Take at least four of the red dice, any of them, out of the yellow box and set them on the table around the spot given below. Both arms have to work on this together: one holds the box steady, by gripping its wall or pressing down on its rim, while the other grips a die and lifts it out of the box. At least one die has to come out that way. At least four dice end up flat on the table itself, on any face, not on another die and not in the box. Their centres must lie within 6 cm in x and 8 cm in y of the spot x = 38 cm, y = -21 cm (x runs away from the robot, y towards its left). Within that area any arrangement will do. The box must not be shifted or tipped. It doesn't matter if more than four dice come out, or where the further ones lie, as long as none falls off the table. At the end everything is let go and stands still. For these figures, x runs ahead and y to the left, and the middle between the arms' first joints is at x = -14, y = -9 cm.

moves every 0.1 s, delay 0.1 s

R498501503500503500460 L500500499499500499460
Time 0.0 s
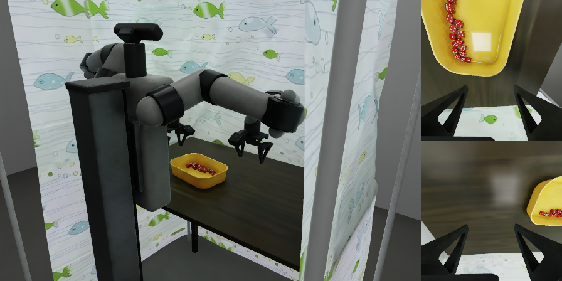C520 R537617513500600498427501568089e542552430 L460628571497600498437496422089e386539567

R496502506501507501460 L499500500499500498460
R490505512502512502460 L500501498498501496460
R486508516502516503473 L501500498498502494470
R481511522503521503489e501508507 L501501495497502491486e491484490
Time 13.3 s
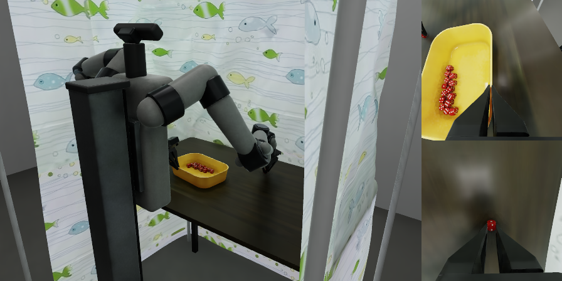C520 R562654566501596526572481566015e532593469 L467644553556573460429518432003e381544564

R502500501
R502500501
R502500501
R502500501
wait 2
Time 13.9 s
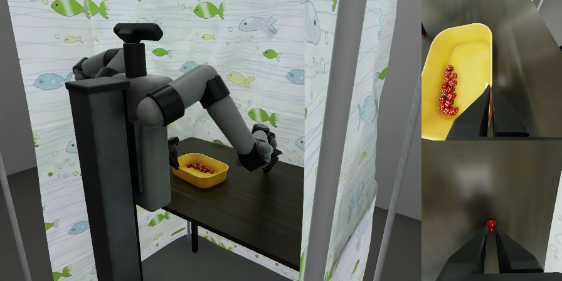C520 R562654566502596527573480566015e532593469 L467644553556573460429518432003e381544564

hold
R500500500500500499514
R500500500500500500512
R499501500500500500510
hold
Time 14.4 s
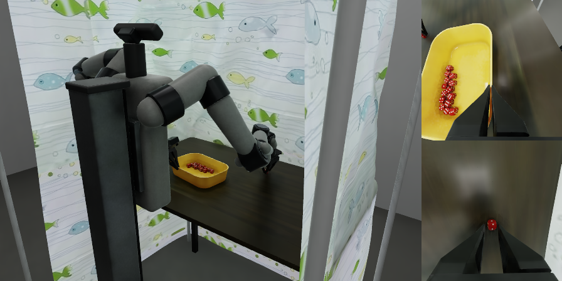C520 R563654566502596527572480566025e532593468 L467644553556573460429518432003e381544564

hold
hold
R499494500
R499487500
R497469500
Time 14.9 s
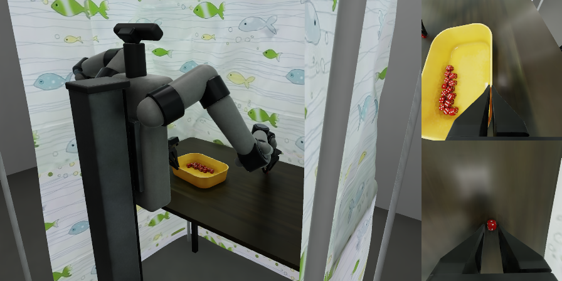C520 R562653566503596528572479566025e532593468 L467644553556573460429518432003e381544564

R495458497
R478458500500498500500
R460469499
R446488497498497501500
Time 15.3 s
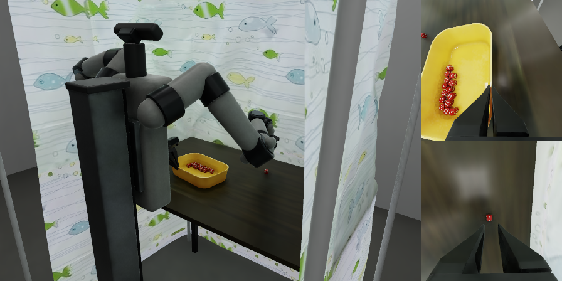C520 R557637567503596529572477566025e535589466 L467644553556573460429518432003e381544564

R444498497498497500500
R444499497499497500500
R443497499500497500500
R442496501500497500500
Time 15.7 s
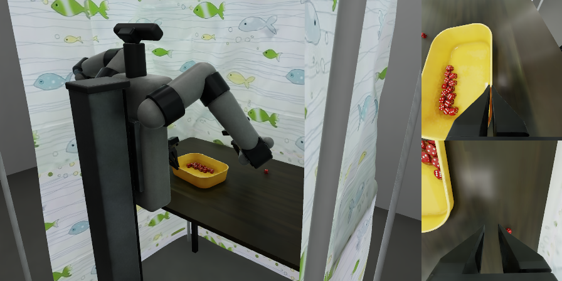C520 R533637565502596527569479569025e533589467 L467644553556573460429518432003e381544564

R442496501500497500500e496494520
R442496501500497500500e494494523
R445495503501497499500
R462508504
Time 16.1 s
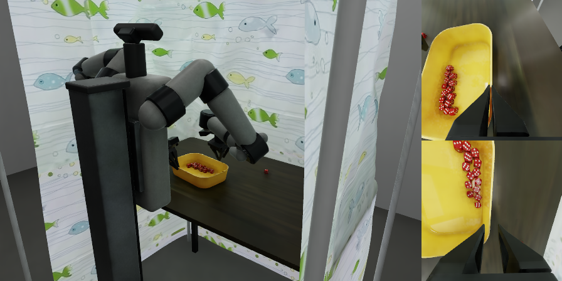C520 R509637565501596526566479572025e531589473 L467644553556573460429518432003e381544564

R480522503
R496526500
R496523497
R498510500
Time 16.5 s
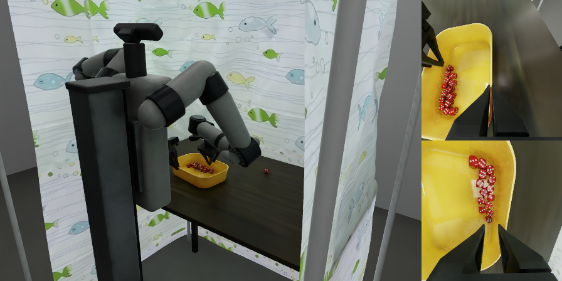C520 R501644566502596527565478573025e526593477 L467644553556573460429518432003e381544564

R501502501
R501499501
R501499501
hold
R501499501
R501499501
hold
R501502501
R501505501
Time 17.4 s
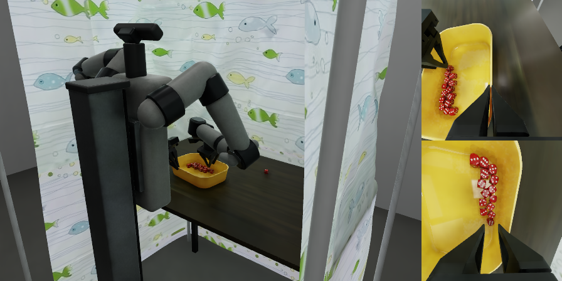C520 R501646566501596527565478573025e525595476 L467644553556573460429518432003e381544564

R500510500
R499514500
R499515500
R499513499
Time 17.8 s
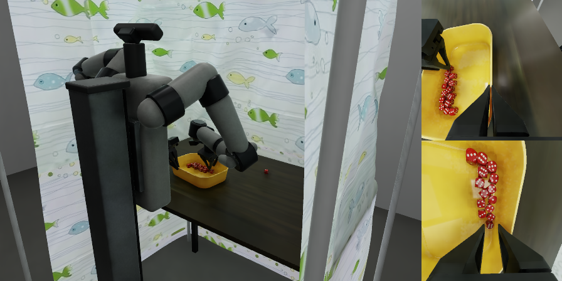C520 R502649567502596528565478573025e524596476 L467644553556573460429518432003e381544564

R498510499
R500509499
R500505499
R500503499
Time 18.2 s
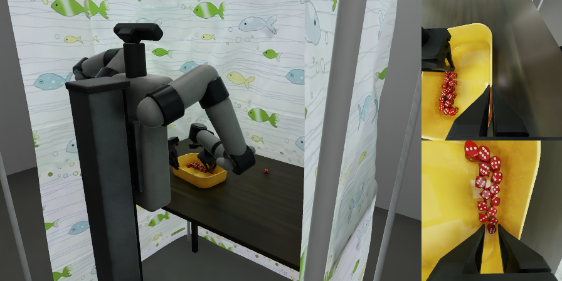C520 R501653567501596528565478573025e522598475 L467644553556573460429518432003e381544564

R500502499499500500475
R500502499499500500475
R500501499500500500485
R500501498500500500485
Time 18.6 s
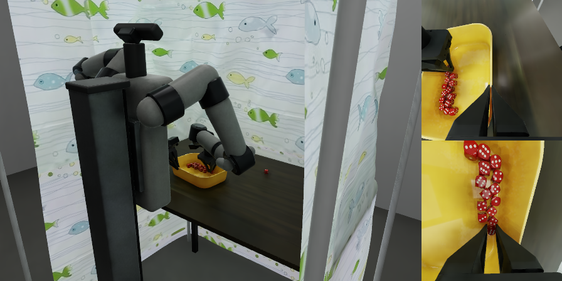C520 R501653567502596527565478573015e522599475 L467644553556573460429518432003e381544564

R500501499500500500485
R496501498
R493500497
R491500495
R489499493
R491496493
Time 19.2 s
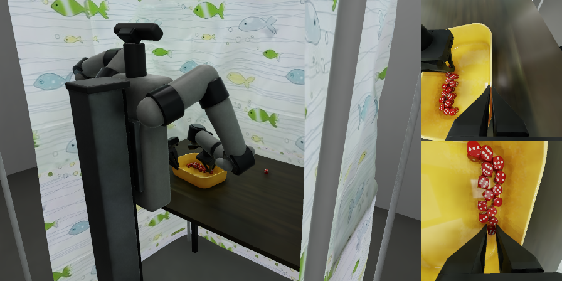C520 R500653566502596528565478573015e522599475 L467644553556573460429518432003e381544564

R495492494
R498489494
R501487494e504497498
R502491495e502499497
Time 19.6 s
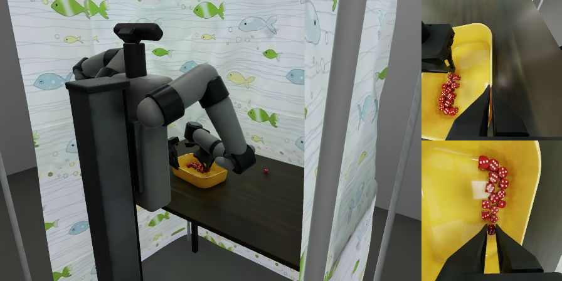C520 R497649565502596529565477573015e523598475 L467644553556573460429518432003e381544564

R500495495
R500499494
R500500495
R499501496
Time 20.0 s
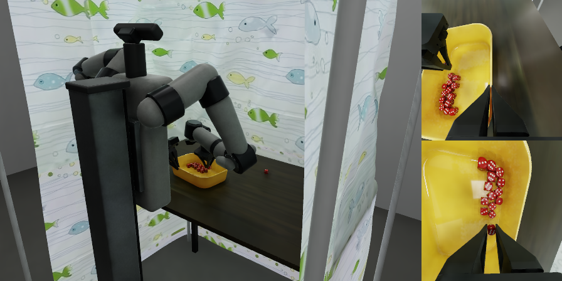C520 R498647565502596529565477573015e523597474 L467644553556573460429518432003e381544564

R499501497
R499501497
R499501497
R499501496
R499501496
R499501497
R499501497
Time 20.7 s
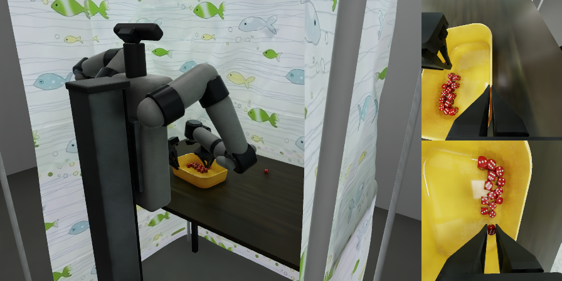C520 R498647564502596528565477573015e523597474 L467644553556573460429518432003e381544564

R499501497
R499501498
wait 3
R499493500
R499486500
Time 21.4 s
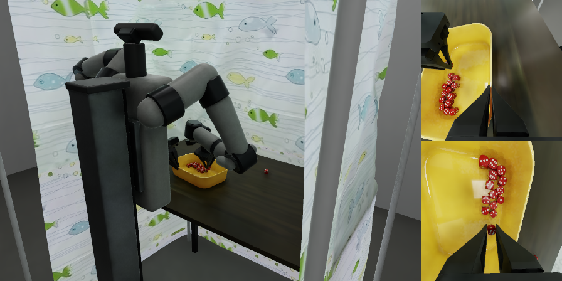C520 R498647564501596527565478573015e524596474 L467644553556573460429518432003e381544564

R509472503
R519463505
R539475509
R553490512
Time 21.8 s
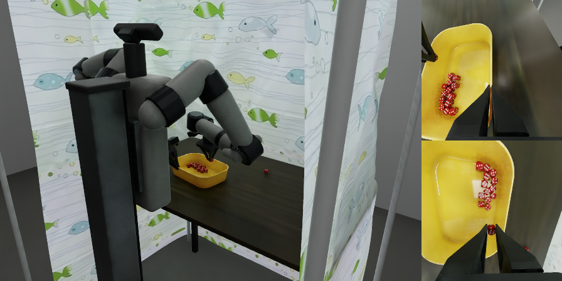C520 R503636565501596528564478573015e529591476 L467644553556573460429518432003e381544564

R557503508
R553509506
R554506509e508494494
R555504510e509491498
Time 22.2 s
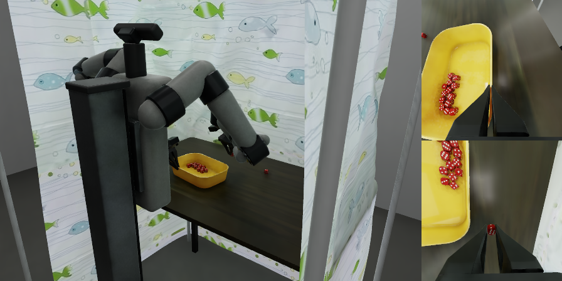C520 R525634570501596528565478573015e532589472 L467644553556573460429518432003e381544564

R556505511
R557504513
R539522510
R523536509
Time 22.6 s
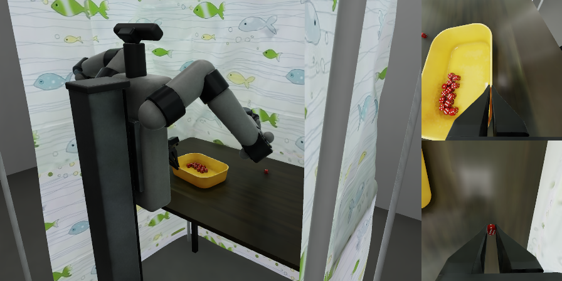C520 R549638572503596526565478573015e534587472 L467644553556573460429518432003e381544564

R506536506
R498534501
R498523502
R499515504
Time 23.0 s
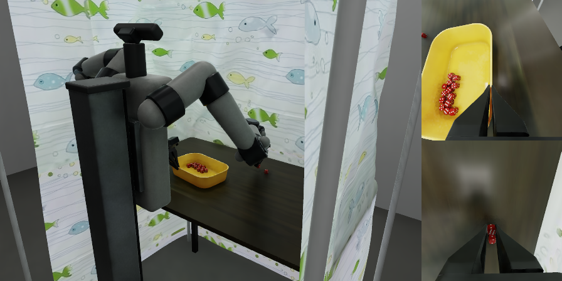C520 R552651574502596526564479573015e532591474 L467644553556573460429518432003e381544564

R500507504
R500503503
R501500502
R501500502
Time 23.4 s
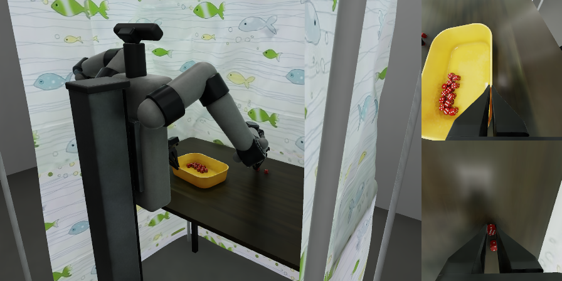C520 R552653574501596526565479573015e531592474 L467644553556573460429518432003e381544564

R501501502
R502501502
R501500502
R501500502
R501500502
R501501502
R501501502
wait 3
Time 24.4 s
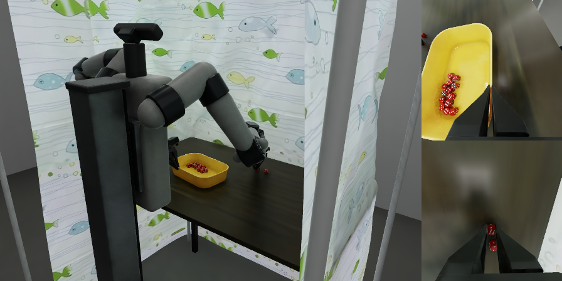C520 R552653574502596527565478573015e531592474 L467644553556573460429518432003e381544564

hold
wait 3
R501500500500500500516
R500500500500500500516
R500500500500500500514
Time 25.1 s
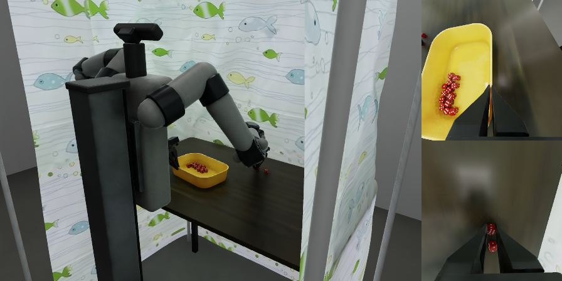C520 R552653575502596528565478573022e530592475 L467644553556573460429518432003e381544564

hold
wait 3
R500494500
R500488500
R498472499
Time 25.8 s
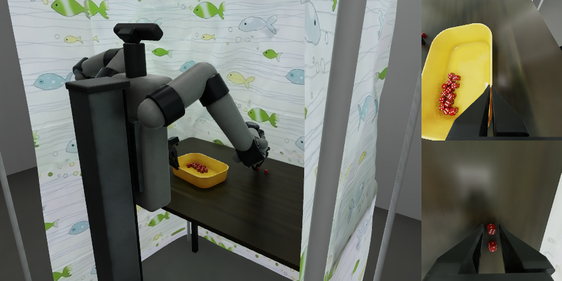C520 R552653575502596528564478573029e531592474 L467644553556573460429518432003e381544564

R497460497499499500500
R482458497497494497500
R465466495496490496500
R453483493495487495500
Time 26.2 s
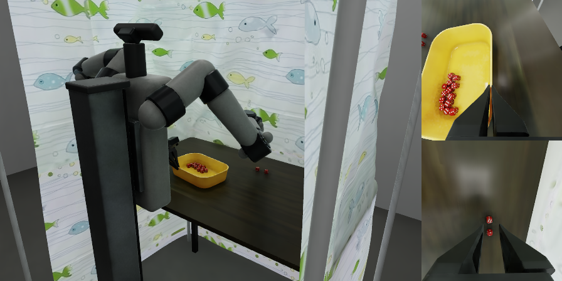C520 R547638575503596527560477577029e534587473 L467644553556573460429518432003e381544564

R450495491494487494500
R449499490493487494500
R448497492494486494500
R449494495495486494500e501479518
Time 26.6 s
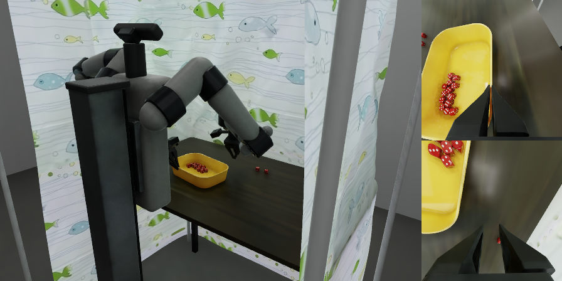C520 R526638571506598519541480589029e535583475 L467644553556573460429518432003e381544564

R446494495495486494500e499477523
R449495496496486494500
R450498496496486494500
R468513496496492496500
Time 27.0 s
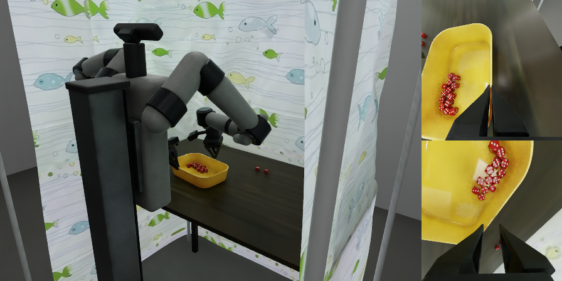C520 R504637569511598515520483597029e534577482 L467644553556573460429518432003e381544564

R485523499498497498500e492499513
R499523499e496499506
R498520495
R498509498
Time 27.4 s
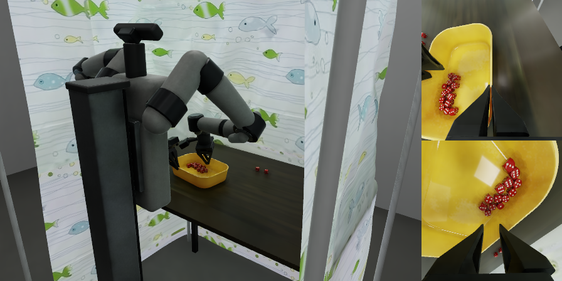C520 R498644569514598514514484598029e531577487 L467644553556573460429518432003e381544564

R497505497
R498502498
R498501498
R498502498
R498502498
R498501498
R498501498
R498501498
R498501498
R498501498
R498501497
R499501498
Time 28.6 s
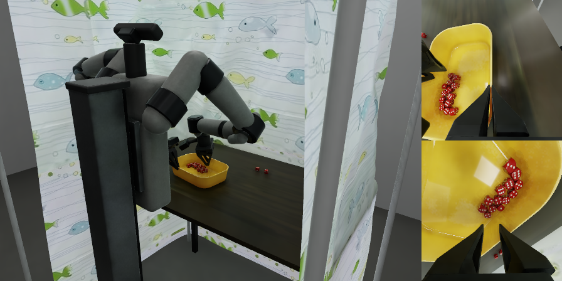C520 R498645569514598514514484598029e530578487 L467644553556573460429518432003e381544564

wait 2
R500503499
R499506498
R499511498
R497515497
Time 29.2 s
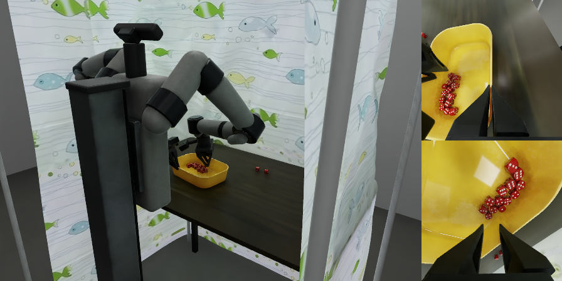C520 R498647569514598513514485598029e530578487 L467644553556573460429518432003e381544564

R498515498
R499513499
R500510501
R500508501
